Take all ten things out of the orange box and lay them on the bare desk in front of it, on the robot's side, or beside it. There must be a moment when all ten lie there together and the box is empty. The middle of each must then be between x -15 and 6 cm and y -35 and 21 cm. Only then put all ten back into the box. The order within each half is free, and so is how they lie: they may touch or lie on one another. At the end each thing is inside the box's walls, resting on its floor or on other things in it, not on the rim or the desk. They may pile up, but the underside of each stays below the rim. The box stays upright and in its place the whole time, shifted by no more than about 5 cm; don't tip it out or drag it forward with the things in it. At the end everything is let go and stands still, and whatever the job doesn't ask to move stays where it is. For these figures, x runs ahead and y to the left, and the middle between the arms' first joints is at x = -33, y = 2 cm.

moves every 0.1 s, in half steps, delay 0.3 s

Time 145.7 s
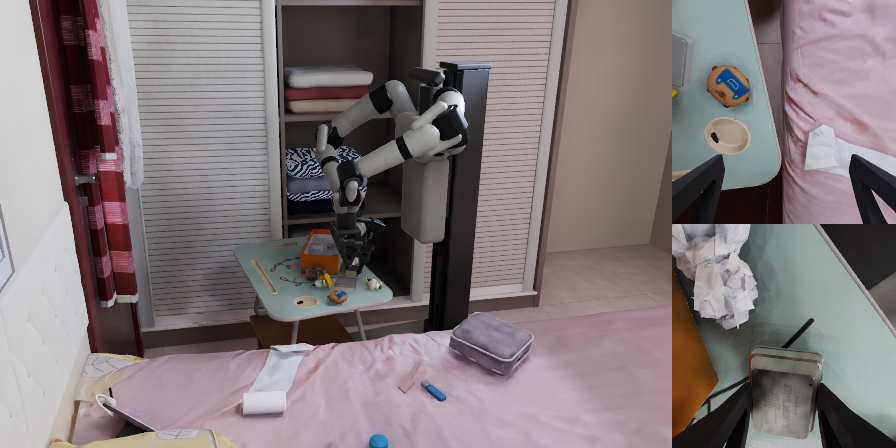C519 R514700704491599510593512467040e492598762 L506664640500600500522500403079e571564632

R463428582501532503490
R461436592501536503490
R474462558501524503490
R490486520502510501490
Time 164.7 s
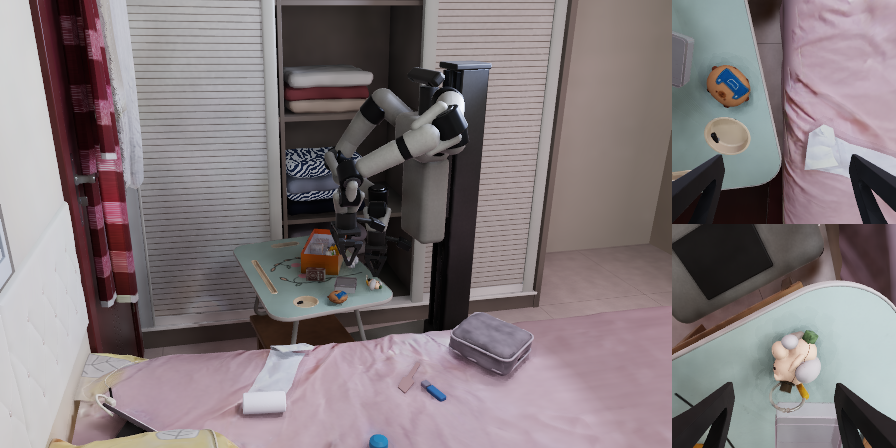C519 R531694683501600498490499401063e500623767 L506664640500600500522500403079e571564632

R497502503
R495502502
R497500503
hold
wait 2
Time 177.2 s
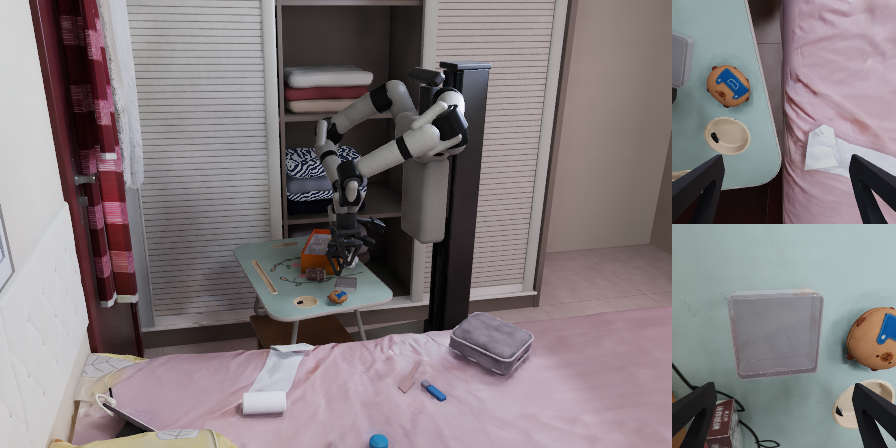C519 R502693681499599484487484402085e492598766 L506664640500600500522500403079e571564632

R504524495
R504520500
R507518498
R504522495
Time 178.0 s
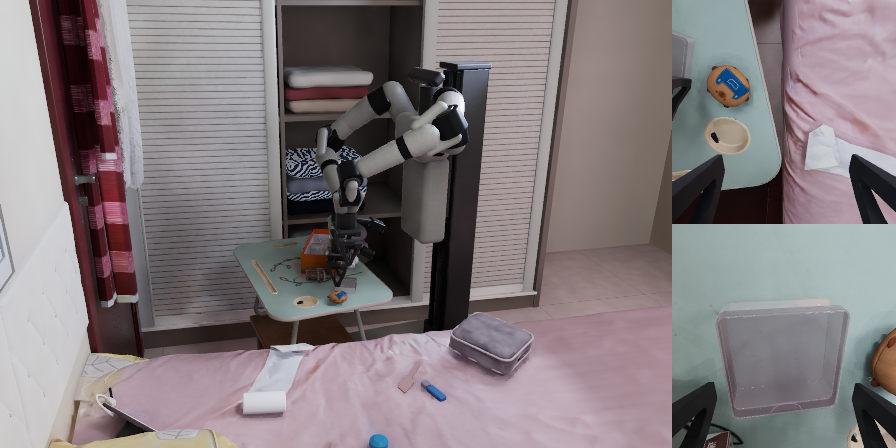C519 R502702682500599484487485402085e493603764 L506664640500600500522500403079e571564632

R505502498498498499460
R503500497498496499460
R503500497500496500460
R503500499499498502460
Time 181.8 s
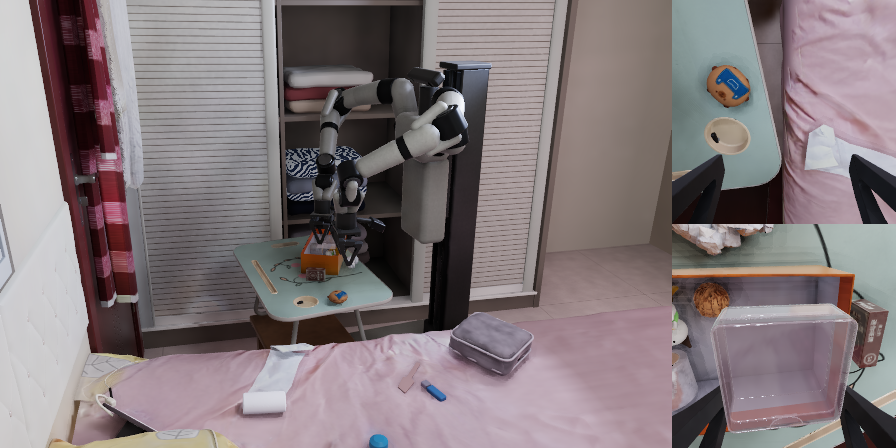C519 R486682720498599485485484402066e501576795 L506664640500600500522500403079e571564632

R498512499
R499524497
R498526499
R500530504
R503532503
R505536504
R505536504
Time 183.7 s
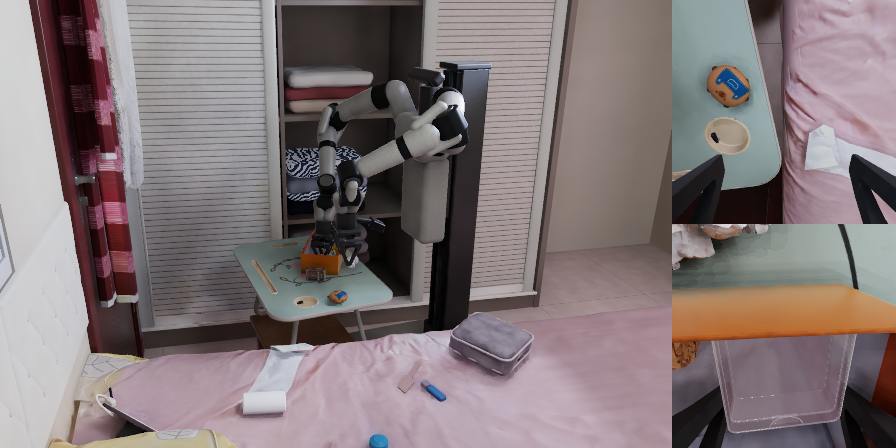C519 R487700718497599483486483402066e497588790 L506664640500600500522500403079e571564632

R502490507501500498507
R504474506
R504444506
R500424511
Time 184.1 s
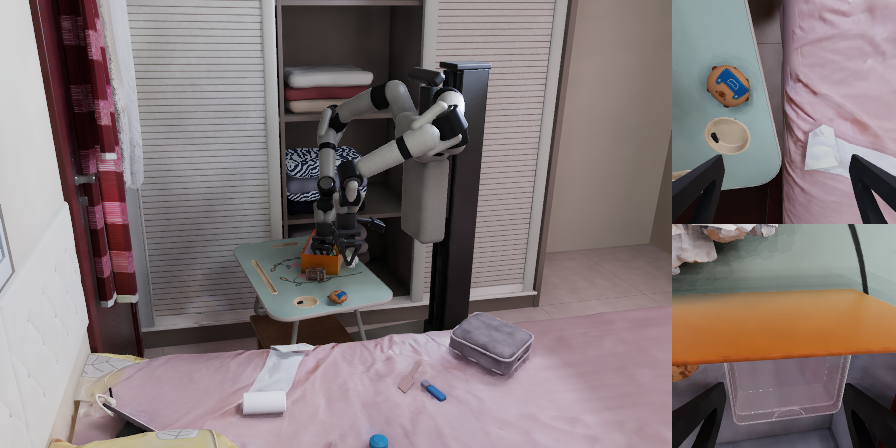C519 R487701718497599484487483402073e497589790 L506664640500600500522500403079e571564632

R496404511
R496396511
R521404517510502508507
R547416524517502517507
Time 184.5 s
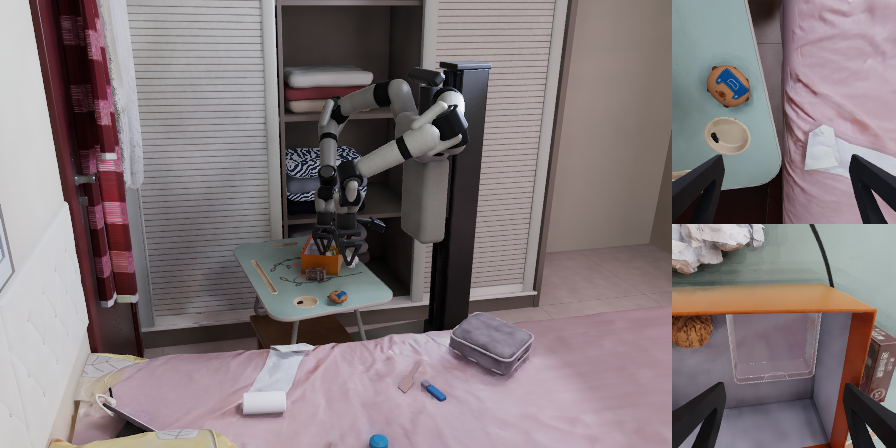C519 R489687718498598483488483402073e499579793 L506664640500600500522500403079e571564632

R576432531524500522513
R575438533527500525510
R540462517515500516506
R509488505504500506500
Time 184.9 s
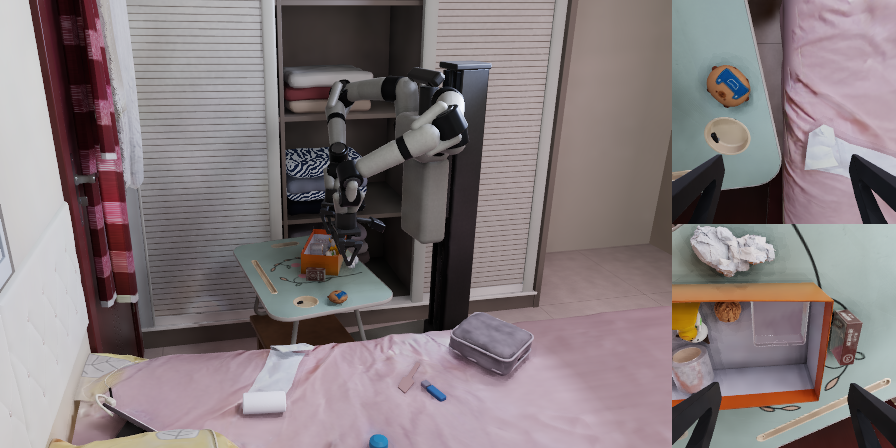C519 R496670720491599490489489401081e504568797 L506664640500600500522500403079e571564632

R491502507
R493504506
R495504507
R495504507
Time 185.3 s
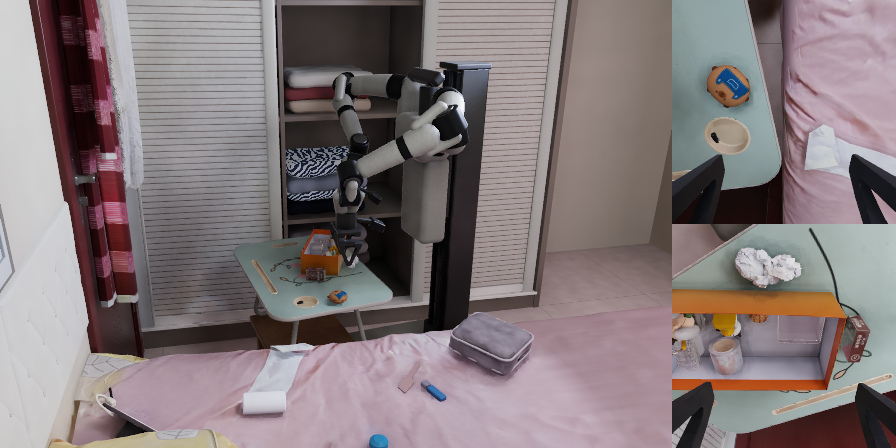C519 R504664722482598498490496401089e507562796 L506664640500600500522500403079e571564632

R498502506
R498502506
hold
hold
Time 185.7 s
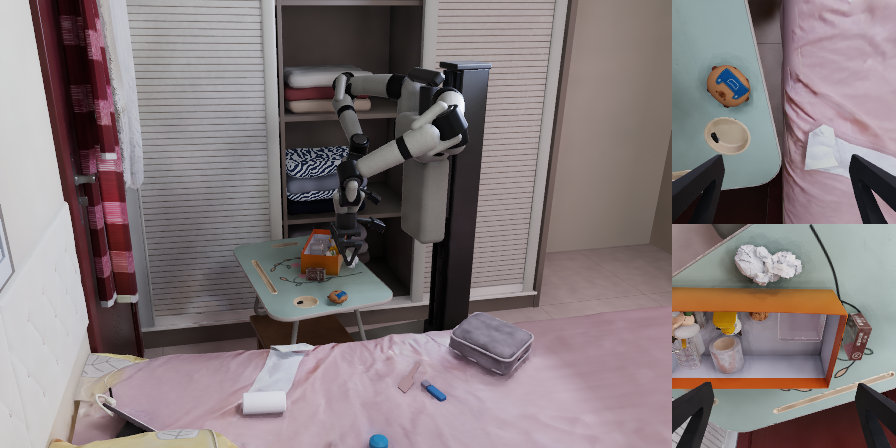C519 R504664723481598499489497401089e506564796 L506664640500600500522500403079e571564632

R500516504e493510497
R503556510504504500500e474540484
R514602514505504498500e454578468
R536630512505500498500e448606457
R554630503501496498500e457618456
R562606489496492499500e473608460
R550566487494494498500e487574474
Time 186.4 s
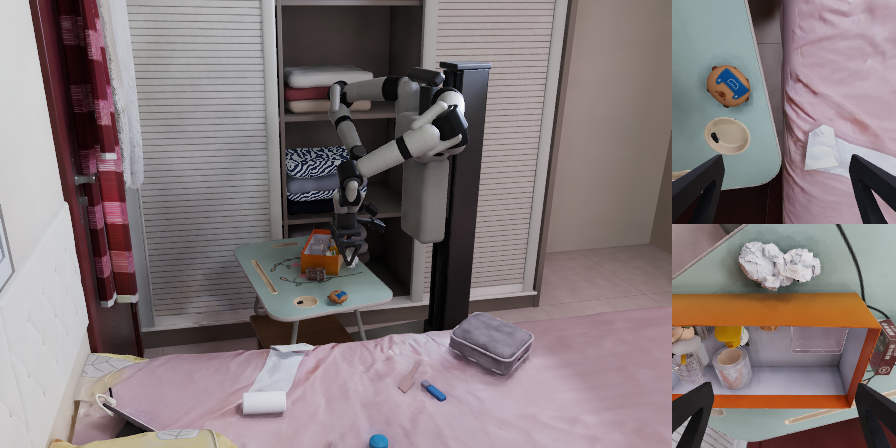C519 R503677726479598504485501401089e502572792 L506664640500600500522500403079e571564632

R526526487494496498500e496532488
R506504489
R500500494
R500498494
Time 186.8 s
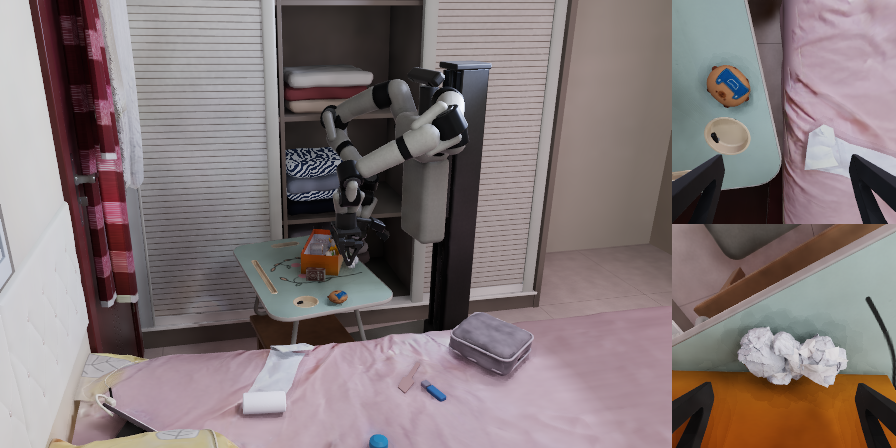C519 R512696727480598503488501401089e496589786 L506664640500600500522500403079e571564632

R500498494
R500498496
R501500496
hold
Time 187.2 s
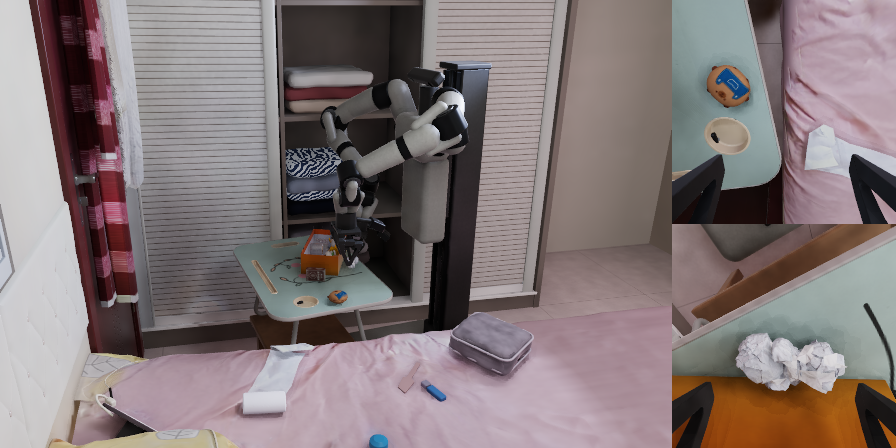C519 R512696727480598503488500401089e496590786 L506664640500600500522500403079e571564632

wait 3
R500510500500506500500
R498518499500512500500
R500526500500510500500
R504528500
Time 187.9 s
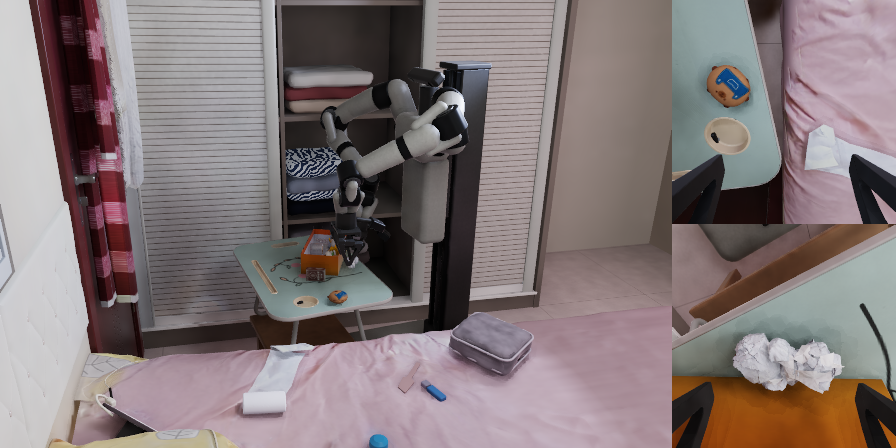C519 R512696726480598502488499401089e496591786 L506664640500600500522500403079e571564632

R504528500
R503528499e506532507
R500520500e507528511
R506516507
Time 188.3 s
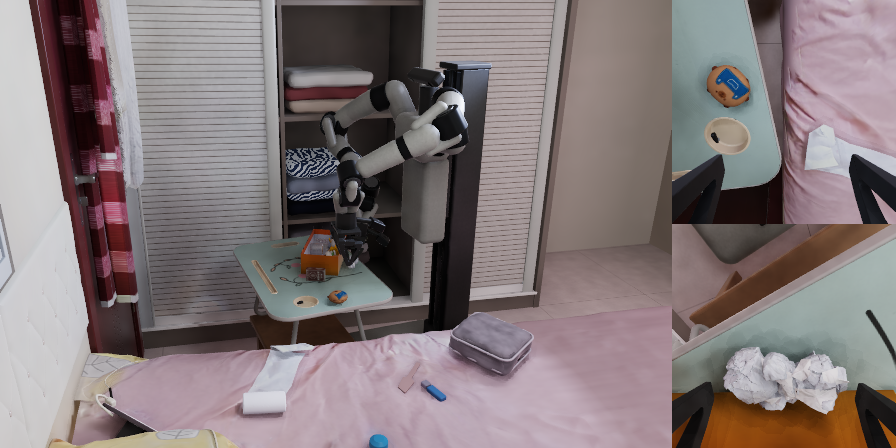C519 R512702726479598503484499401089e496596785 L506664640500600500522500403079e571564632

R502512511505502498495
R503506510505500498495
R503502508503500499492
R502502507503500499492
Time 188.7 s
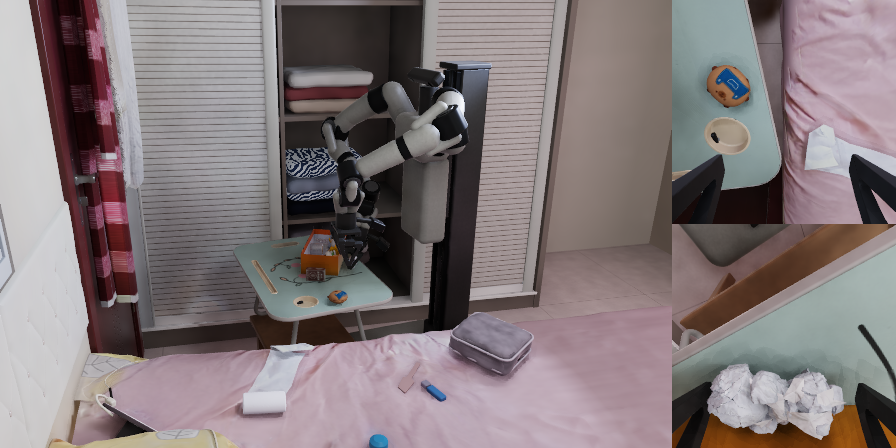C519 R512704724479598501484498401088e497599785 L506664640500600500522500403079e571564632

R500502504503500499492
R500502504503502499492
R502502505503502499492
R501502503500500500492
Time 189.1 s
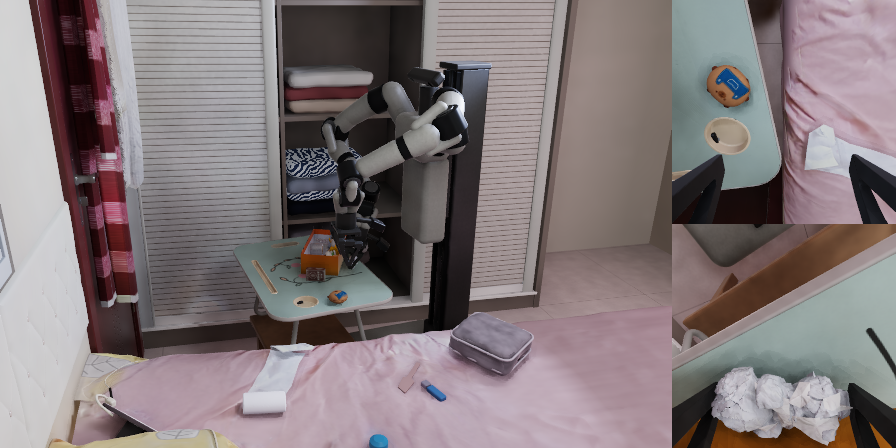C519 R512704725479598502484498401075e497599785 L506664640500600500522500403079e571564632

R501502503500500500492
R502500501500500500492
R502500501500500500492
R500500500500500500492
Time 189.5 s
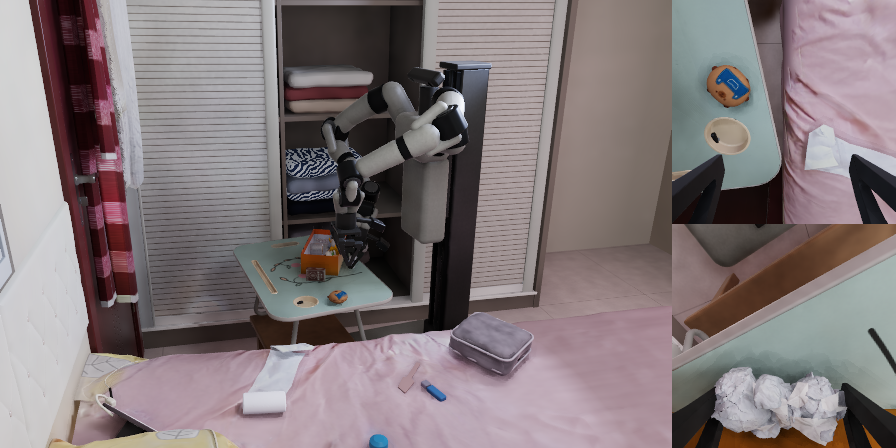C519 R512704725479598502484499401069e497599785 L506664640500600500522500403079e571564632

R500500500500500500495
R502500501500500500506
R500486500
R500472500
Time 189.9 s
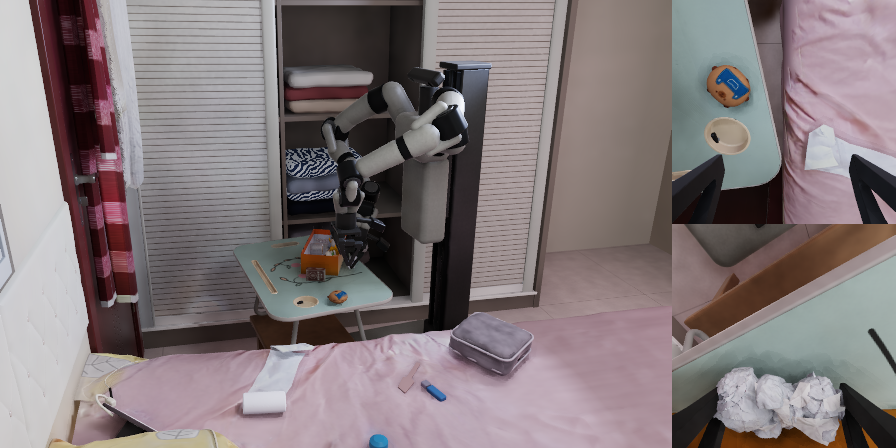C519 R512704725479598502484499401067e497599785 L506664640500600500522500403079e571564632

R497446501
R493428502
R491410501e511436534
R492400503e517428539
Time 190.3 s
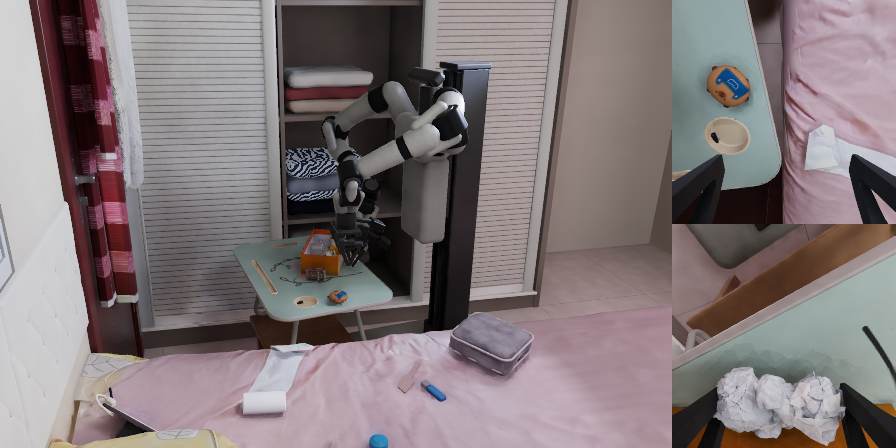C519 R513700725480598502484499401067e497595787 L506664640500600500522500403079e571564632

R460408498495498502500
R428420492490496505500
R409432498487498506500
R414438495486496503500
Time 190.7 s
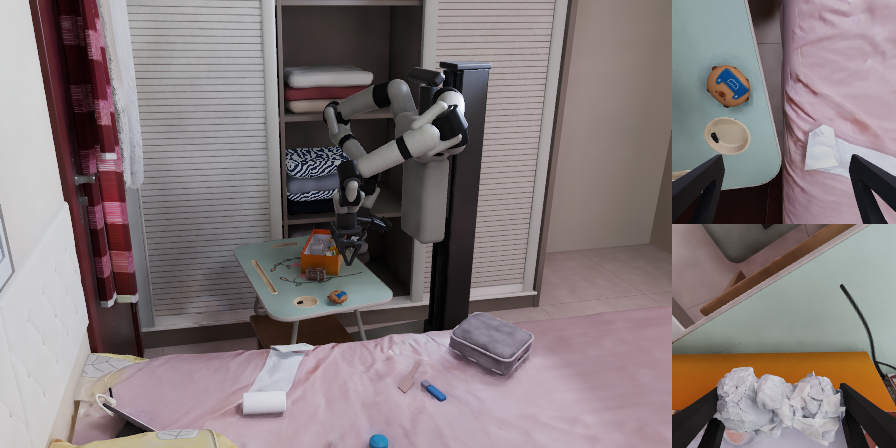C519 R512681724481598501486498401067e500583794 L506664640500600500522500403079e571564632

R448462495490498503500
R480486503
hold
hold
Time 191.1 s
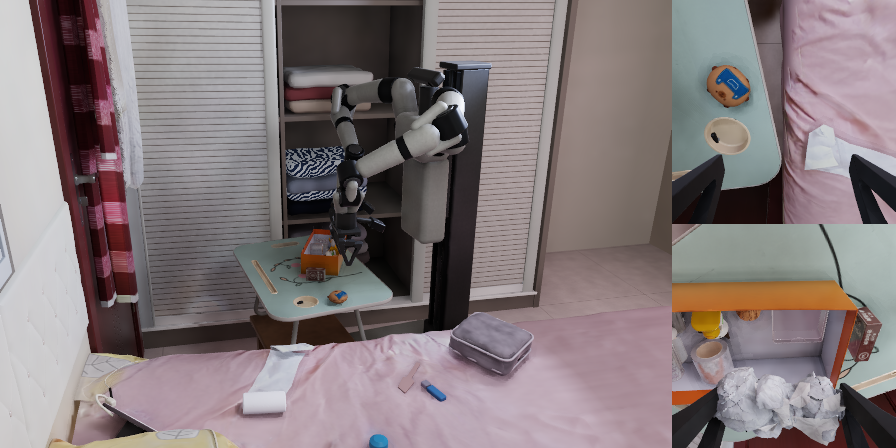C519 R495670723477597492488489401067e506573801 L506664640500600500522500403079e571564632

hold
hold
hold
hold
R488514498e493510495
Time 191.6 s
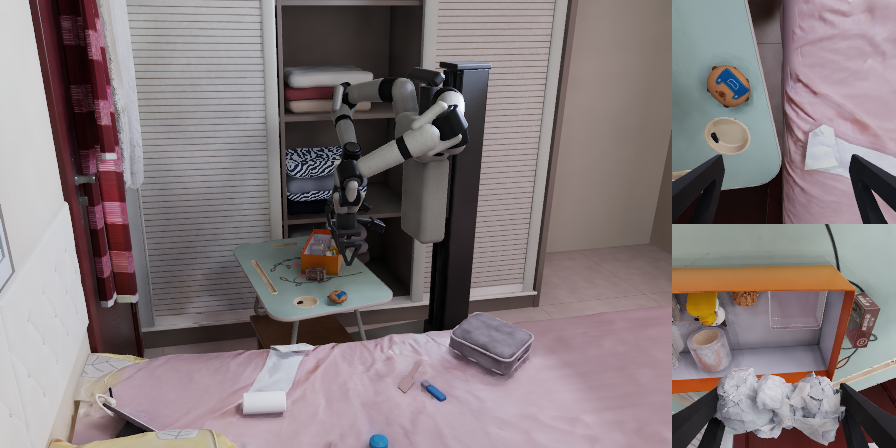C519 R495670723478597492488489401067e506572802 L506664640500600500522500403079e571564632

R456548492497498501500e481536488
R424588491497498503500e467568481
R423612488496498500500e466588476
R445614492494498498500e472588477
R472580494e485562484
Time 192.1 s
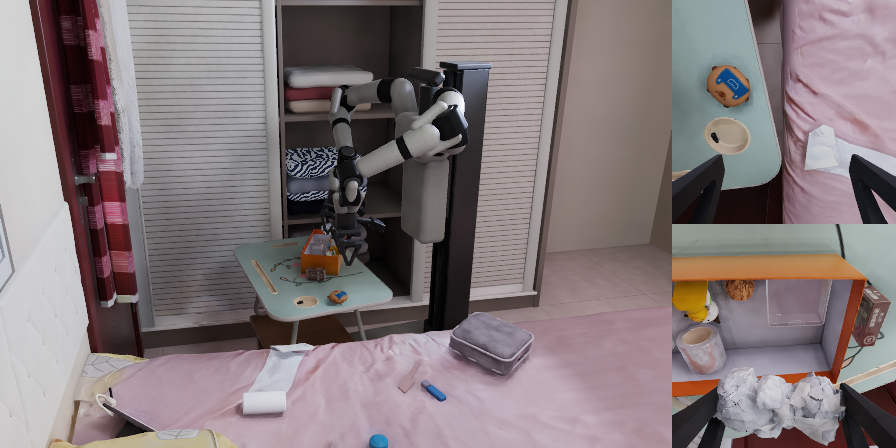C519 R489676723477597492488489401067e504576801 L506664640500600500522500403079e571564632

R496536494e495530492
R501506487
R496496488
R497496490
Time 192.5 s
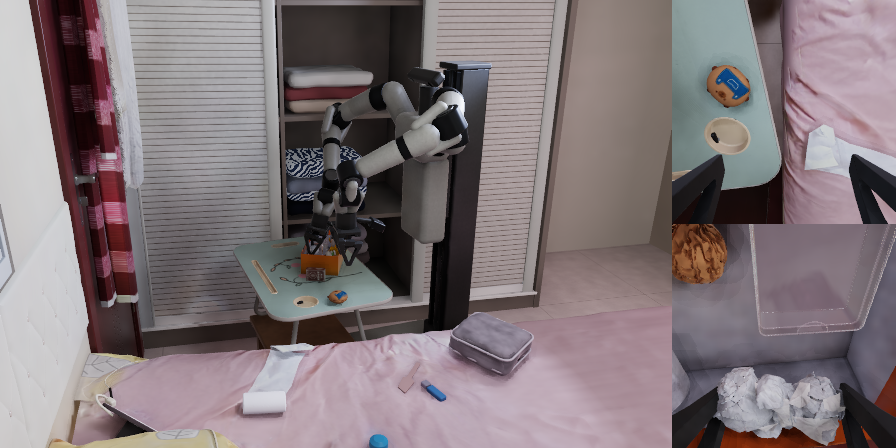C519 R478695724478597490487487402067e500589798 L506664640500600500522500403079e571564632

R497496492
R496498494
R498498495
R500498496
hold
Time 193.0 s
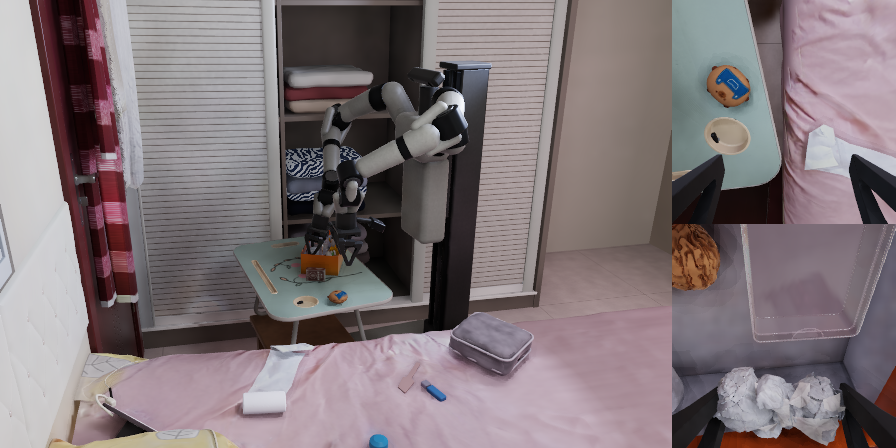C519 R478695723477597489488486402067e500590797 L506664640500600500522500403079e571564632

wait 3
R500508500
R500518500
R502526501
R503528503
R501526503
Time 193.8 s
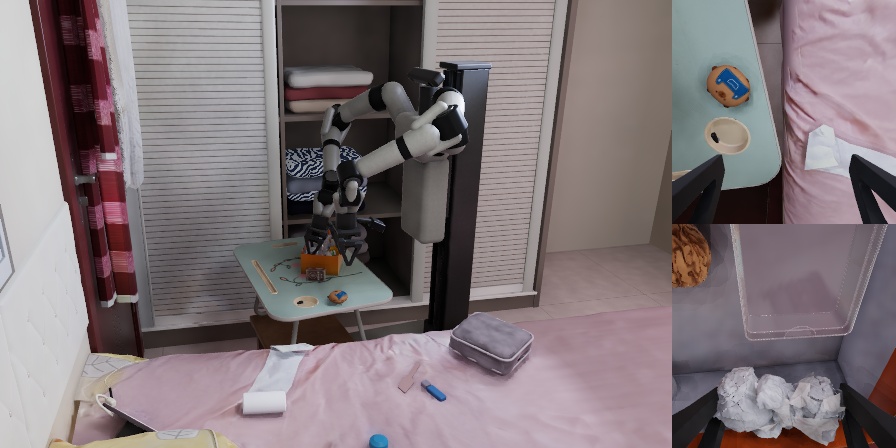C519 R478696721477597488489486402067e499591797 L506664640500600500522500403079e571564632

R502526501
R499522502
R499516502
R497508503500502500514
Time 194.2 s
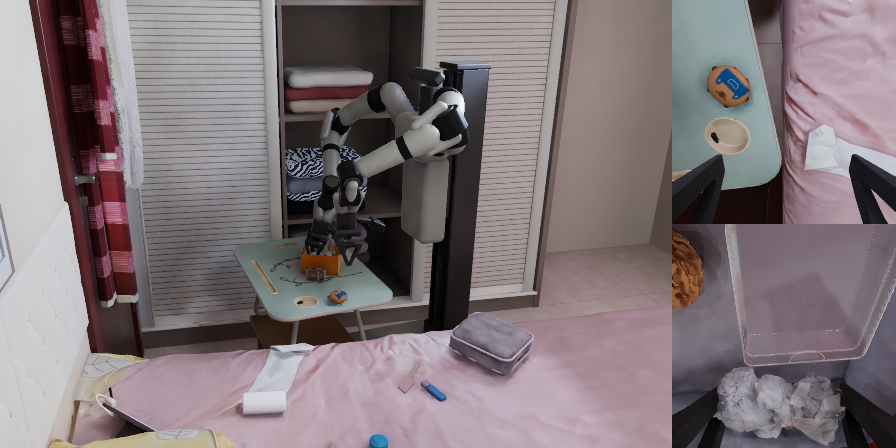C519 R478700722477597489490486402067e499594796 L506664640500600500522500403079e571564632

R497502501500502500509
R497488501
R499474502
R499448502
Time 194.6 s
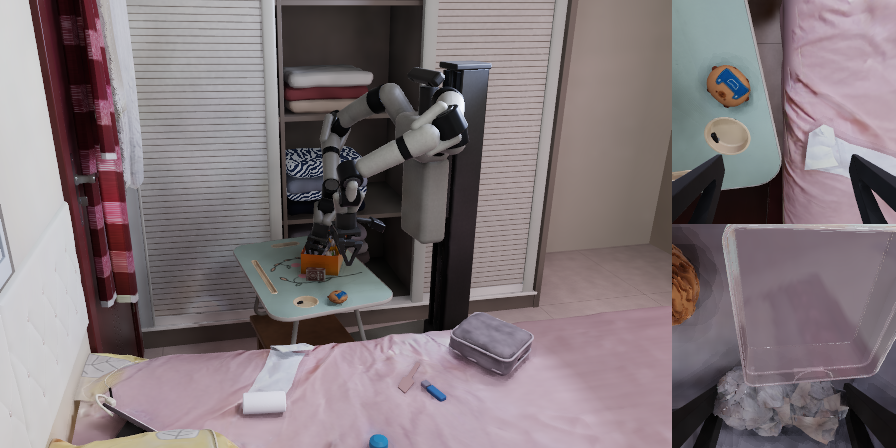C519 R478702722477597488489486402077e499595795 L506664640500600500522500403079e571564632

R496432509
R496416509
R497406507
R500412478508502490495
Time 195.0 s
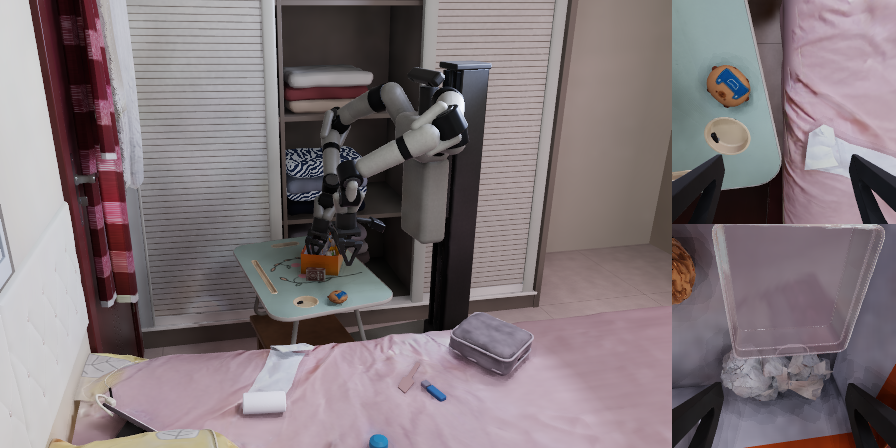C519 R478693720477597487490484402077e500590797 L506664640500600500522500403079e571564632

R503424452512500479495
R512436428514498473492
R518446424515498471492
R513472454509498482492
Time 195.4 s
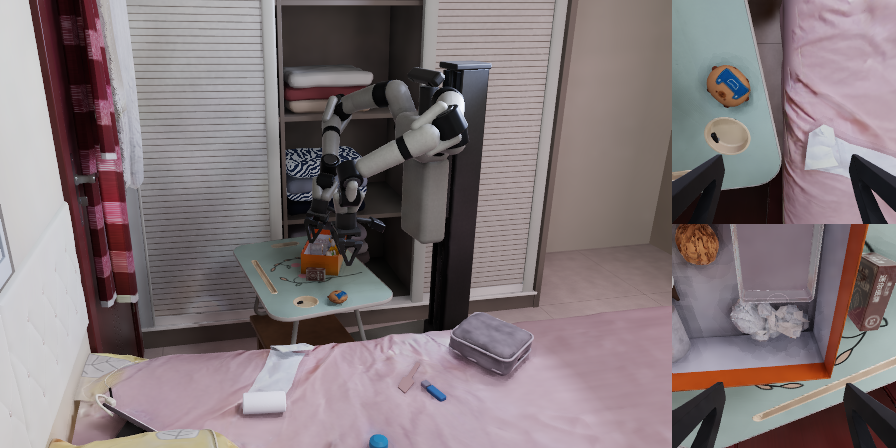C519 R479678718483598491489489401073e500582798 L506664640500600500522500403079e571564632

R508492486504498495492
R507508511505502498492
R502506511503502497492
R499504508503502499492
